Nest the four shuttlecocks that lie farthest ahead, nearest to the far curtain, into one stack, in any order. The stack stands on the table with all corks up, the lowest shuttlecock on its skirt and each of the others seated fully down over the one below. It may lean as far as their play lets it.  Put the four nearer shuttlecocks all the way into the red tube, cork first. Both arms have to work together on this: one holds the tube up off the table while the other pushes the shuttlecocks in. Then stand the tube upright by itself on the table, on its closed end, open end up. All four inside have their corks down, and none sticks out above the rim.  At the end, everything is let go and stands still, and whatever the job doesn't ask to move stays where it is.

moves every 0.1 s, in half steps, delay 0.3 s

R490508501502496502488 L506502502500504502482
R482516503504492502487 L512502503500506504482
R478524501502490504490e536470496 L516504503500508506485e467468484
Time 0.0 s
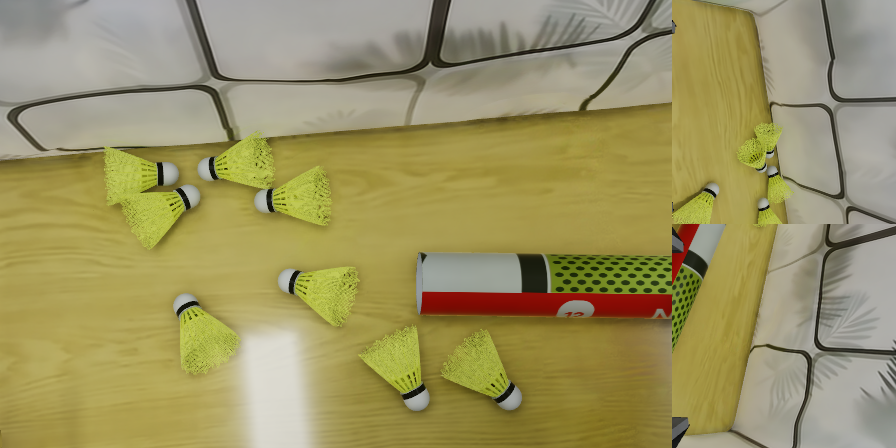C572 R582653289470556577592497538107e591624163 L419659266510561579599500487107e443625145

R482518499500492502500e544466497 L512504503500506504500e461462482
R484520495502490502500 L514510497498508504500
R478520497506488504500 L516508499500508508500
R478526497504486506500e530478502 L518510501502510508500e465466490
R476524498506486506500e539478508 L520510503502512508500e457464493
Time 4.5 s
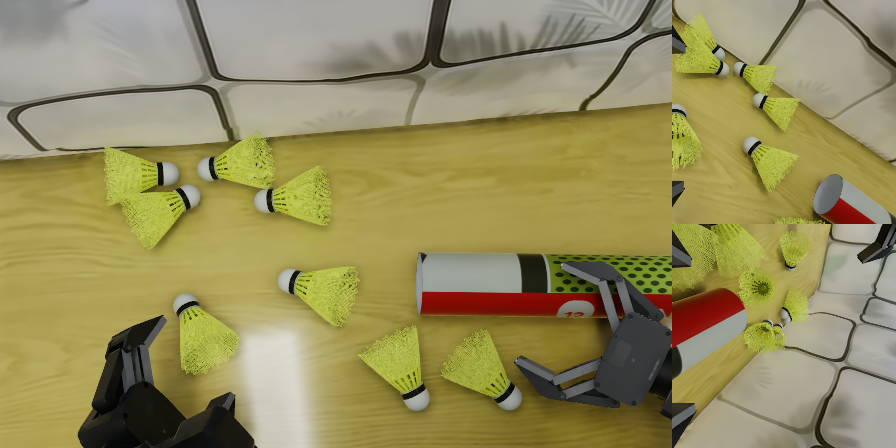C572 R544691290416522549540463584094e599642193 L466680278523562575558553438088e407628170

R502502504497496490500 L518506505500506506500e513518513
R504502502497496490500 L518508505498504506500e515520515
R506504504497496486500 L524510506497506508500
R506502506495496484500 L531510510499510508500
R508500505495496484500 L531508512499510508500
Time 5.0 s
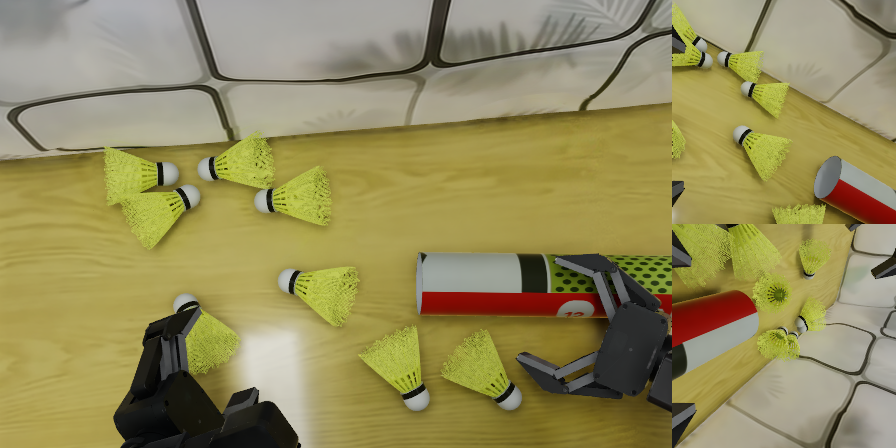C572 R544692292417532546533461586094e602641193 L472682279523565573549557434088e408634177

R506500504497498486500 L525510508499508508500
R508500503495498486500 L527506510499508508500
R508500503493496484500 L527510508497508510500
R510498505493496484500 L529508512499510510500
R508498505493496484500 L531510510499510510500
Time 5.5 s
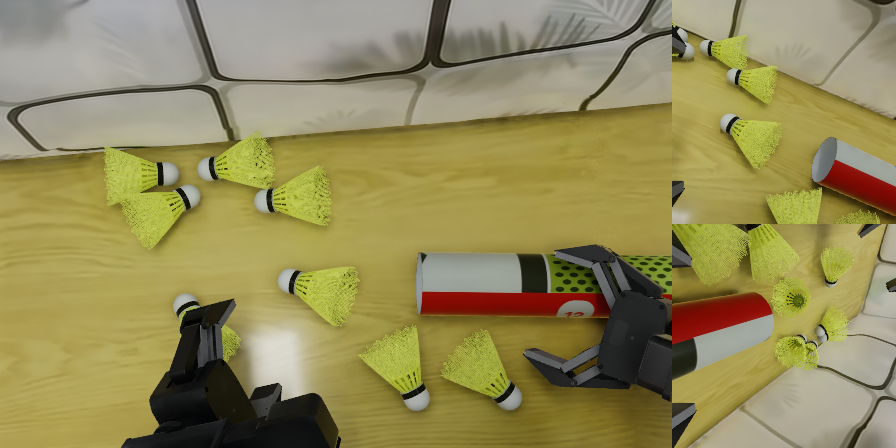C572 R546693293421544542525461589094e604639193 L478684281523568569540559429088e411640185

R506498504495498488500 L521506509499506508500
R508496505495498488500 L523506509497508508500
R512500505491496485500 L523508511497510512500
R512496507491496483500 L527508512499512512500
R509494509493496484500 L525506510499510510500
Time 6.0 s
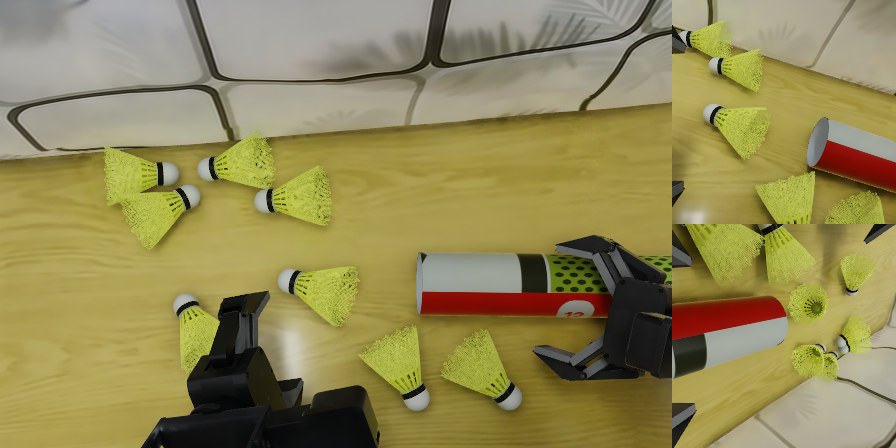C572 R548694294426556537518464592094e607638194 L484687283522572566529560425088e414644194

R506494506493496484500 L521506511497510510500
R508496505493496484500 L521506509497510510500
R506494506493496486500 L517504511499508510500e517510521
R506494506493496488500 L517504509499508508500e517508517
R506494506495496490500 L514506507496508506500
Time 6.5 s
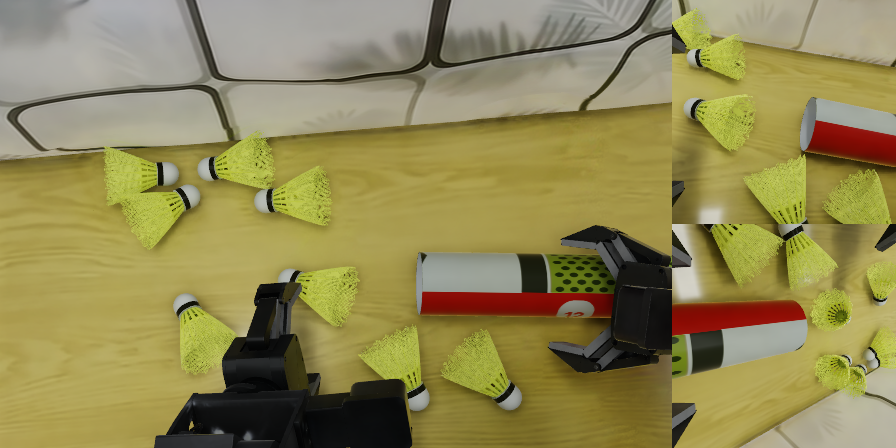C572 R551694295434570530511470595094e610637197 L490689285521576562517559421088e418647204

R508496505493496490500 L512504507499508508500
R508496505493496488500 L512502507499508508500
R506494508495498488500 L512504505499506508500
R504496506495498490500 L508502507498506506500
R504496504494498492500 L510504505498506506500
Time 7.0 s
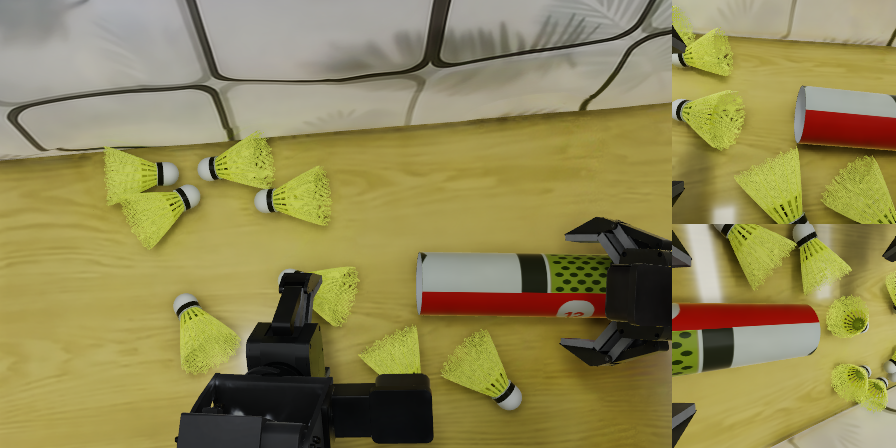C572 R553694295441578523505476597094e612636202 L493690287519579558507558419088e420648209

R504496504494498492500 L508502505498506506500
R504496504496498494500 L508502503498506504500
R504496504496498492500 L506502506498506506500
R508498505493500490500 L508504505498506506500
R506496508493500490500 L510504505498508506500
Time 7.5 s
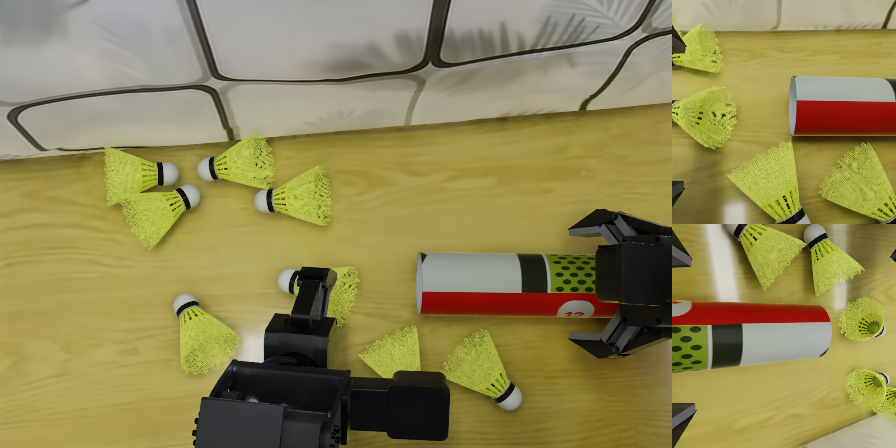C572 R555693296447583517502481598094e613636206 L495691288518581556499557418088e422649214

R506496506494500492500 L508504505499508508500
R506494506494500492500 L506504508500506508500
R508496505493500490500 L508504507498506506500
R504496506496500492500 L506504504498506504500
R500496504 L504500504
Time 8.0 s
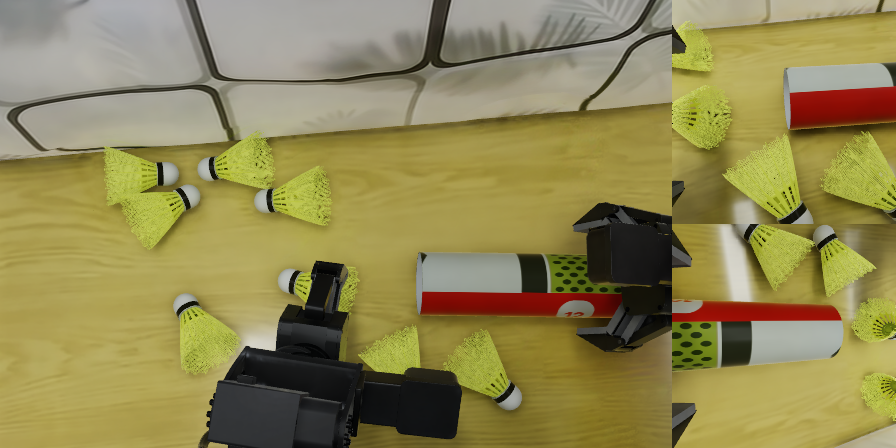C572 R557693297454588512502487599094e614636211 L497692289516583553491555417088e423649218

hold
hold
hold
R494510500 L500510504
R488520501 L501518510
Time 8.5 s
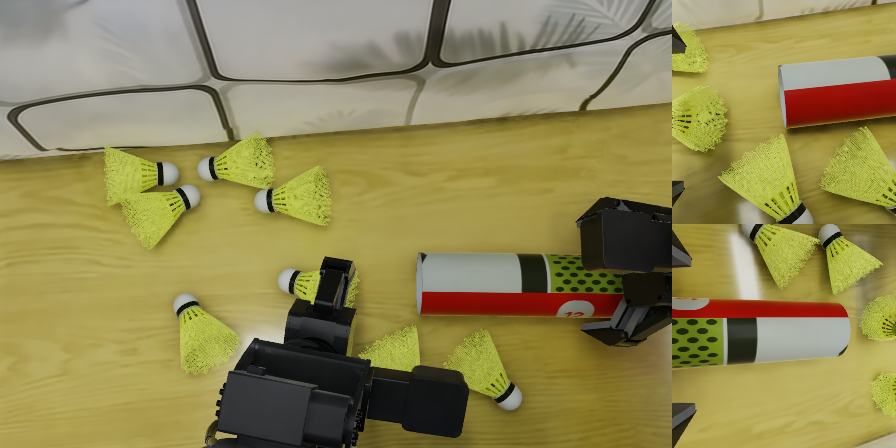C572 R558692297457590509501490600094e614637214 L498692290516584552488554417088e424649219

R484526499 L499522512
R484522501 L501520512500502500500
R490514501 L500512506
R492512502 L500510508
R490516503 L500512508
R488518501 L501514510
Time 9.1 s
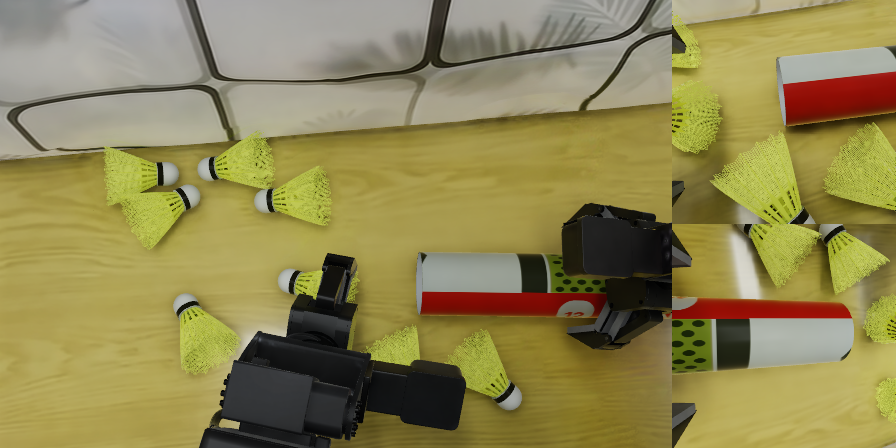C572 R555697297458590509501490600094e613638214 L499696292516584552486554417088e424649220

R490516501 L502512508
R492514502 L502512508
R492512502 L502510506
R494510502 L500508504
R494510502 L502508504
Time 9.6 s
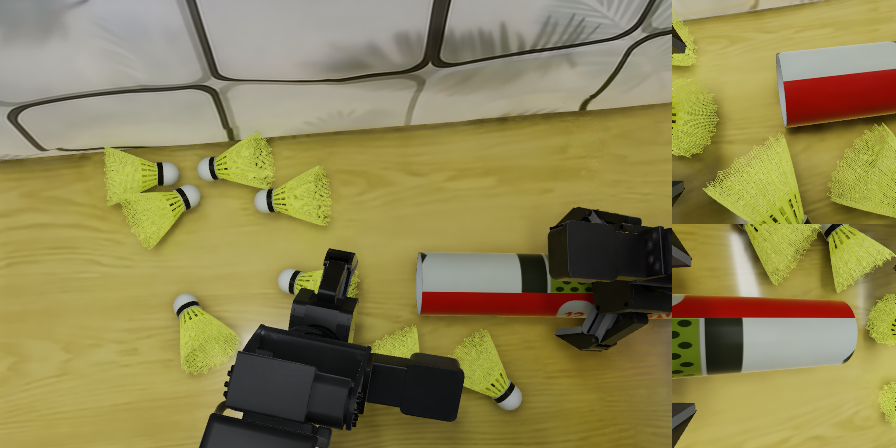C572 R554700298458590509501490600094e611639215 L499699294516584552486554417088e425649220

R494510502 L502508504
R492510500 L502508506
R494508500 L500508506
R494508502 L500506504
R494510502 L500506504
